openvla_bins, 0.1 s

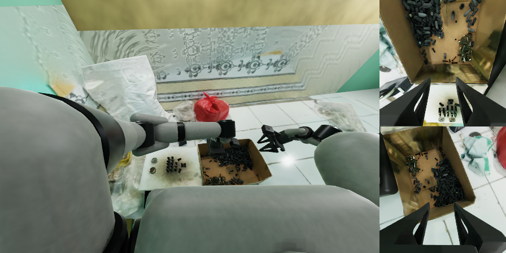R 377 104 639, -56 48 67, 20 -71 68, 49. L 123 141 633, 0 68 73, 7 73 -68, 50. Base. Camera 732, 0 -69 -72

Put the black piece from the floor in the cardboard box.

done
